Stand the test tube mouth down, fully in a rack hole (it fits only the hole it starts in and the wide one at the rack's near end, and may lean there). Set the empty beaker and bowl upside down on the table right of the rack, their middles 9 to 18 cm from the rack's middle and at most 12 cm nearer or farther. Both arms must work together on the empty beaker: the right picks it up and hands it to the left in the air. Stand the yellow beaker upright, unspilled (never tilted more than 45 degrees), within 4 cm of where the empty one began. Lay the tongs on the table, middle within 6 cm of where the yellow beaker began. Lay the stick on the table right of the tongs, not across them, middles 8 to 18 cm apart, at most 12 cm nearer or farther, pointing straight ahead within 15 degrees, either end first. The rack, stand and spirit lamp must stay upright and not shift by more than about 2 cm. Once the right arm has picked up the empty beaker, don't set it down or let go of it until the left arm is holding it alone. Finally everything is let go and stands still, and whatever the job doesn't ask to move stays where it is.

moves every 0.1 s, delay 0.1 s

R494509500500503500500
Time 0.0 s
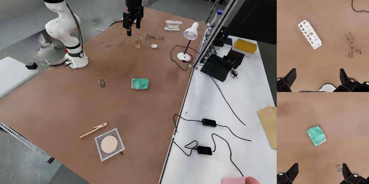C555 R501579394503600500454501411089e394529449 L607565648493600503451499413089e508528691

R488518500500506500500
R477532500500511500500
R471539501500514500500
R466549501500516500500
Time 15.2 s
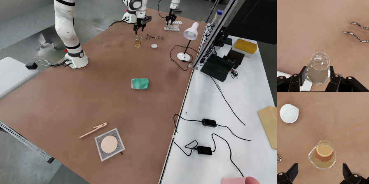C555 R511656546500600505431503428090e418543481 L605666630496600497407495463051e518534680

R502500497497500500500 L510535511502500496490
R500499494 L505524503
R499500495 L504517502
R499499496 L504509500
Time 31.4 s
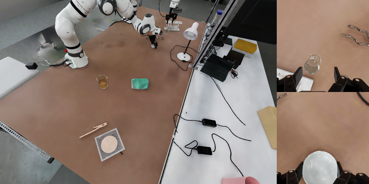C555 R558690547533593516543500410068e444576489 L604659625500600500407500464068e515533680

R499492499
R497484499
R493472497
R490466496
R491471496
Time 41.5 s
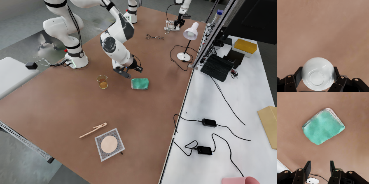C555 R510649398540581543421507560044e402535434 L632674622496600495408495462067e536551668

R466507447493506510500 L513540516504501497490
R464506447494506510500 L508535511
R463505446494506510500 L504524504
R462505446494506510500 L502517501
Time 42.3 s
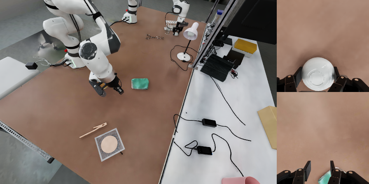C555 R481654352522596519434501575044e401538426 L636693628499600500407500463067e543560665

R464505447494506510500 L502501500
R463505447493507510500 L501502500
R463508448494506509500 L501502500
R463511448495505508500
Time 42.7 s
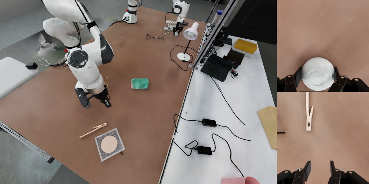C555 R466657329510599508442500581044e403543419 L636693628500600500407500463067e543560665

R462517450496504506500 L501501501
R461520452497503505500 L502501501
R465521459498502503500
R468521463498501503500
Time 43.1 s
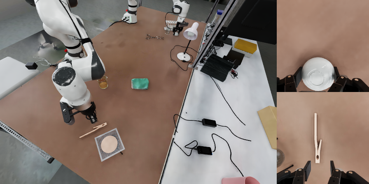C555 R450665309503600502447500585044e404550409 L636693628500600500407500463067e543560665

R477516472
R483512479499501502500
R492503490
R497499497
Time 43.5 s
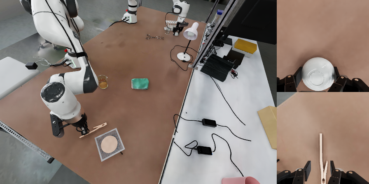C555 R441672298500600500448500586044e405557403 L637694628500600500407500463067e544560665

R500498501
hold
hold
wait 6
L500500500500500500515
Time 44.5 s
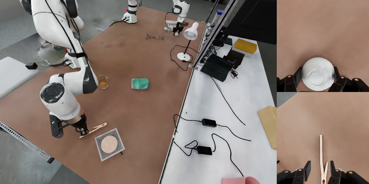C555 R441671298500600500448499586044e405557402 L637694628500600500407500463067e544561665

L500500500500500500515
L500500500500500500515
L500500500500500500508
L499491500
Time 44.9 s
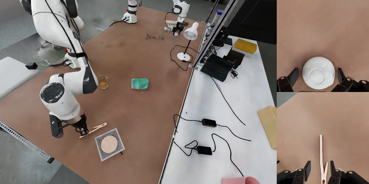C555 R441671298500600500448499586044e405557402 L637694628500600500407500463082e543560665

L499482500
L494466497500499500500
L489459495501497500500
L476458490501492500492
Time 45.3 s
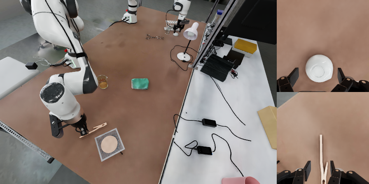C555 R441671298500600500448499586044e405557402 L636684627500600499408500462082e540556666

L466461486501487501492
L453468483500482501482
L446472482501478500488
L440480482501475500482
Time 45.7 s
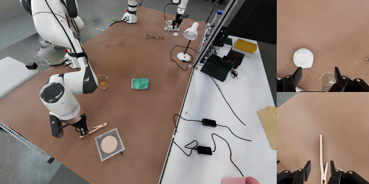C555 R441671298500600500448499586044e405557402 L622669620499600500418499442066e528544668

L439484481501474499492
L440492481500474499492
L439497481500475499500
L438505480500476500500
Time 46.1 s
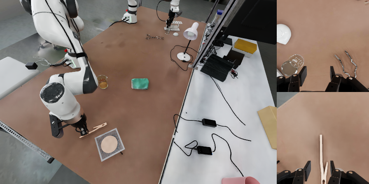C555 R441671298500600500448499586044e405557402 L596663610500600500446500416052e514535671

L439509480500477500500
L445512482500480500500
L450513484500482499500
L464510489500487499500
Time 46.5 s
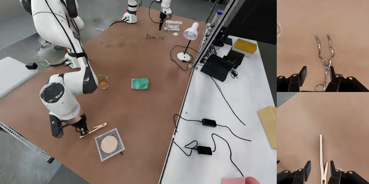C555 R441671298500600500448499586044e405557402 L572667601499600500476500403052e506532672

L472507492500491500500
L488503498500495500500
L497500500
hold
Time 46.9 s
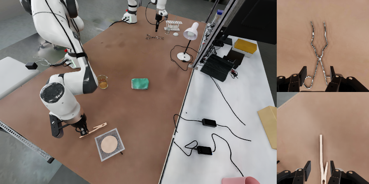C555 R441671298500600500448499586044e405557402 L563670597500600500487500401052e504532671

hold
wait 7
L499507501
L498513501
L499524499
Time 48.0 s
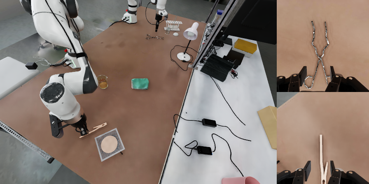C555 R441671298500600500448499586044e405557402 L563671598500600500487500401052e504532671

L499530498
L498534498
L499533499
L500526498
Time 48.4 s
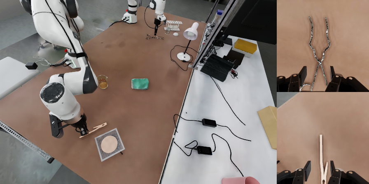C555 R441671298500600500448499586044e405557402 L562683598500600501487501401052e507536665

L500521498
L500513497
L501510498
L501507498
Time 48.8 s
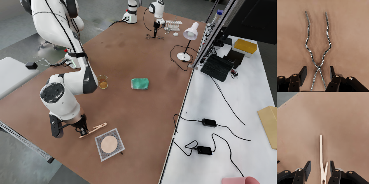C555 R441671298500600500448499586044e405557402 L562691598500600501487501401052e510539660

L501505498
L500503498500499501460
L500501498500499501460
L500501499500500500460
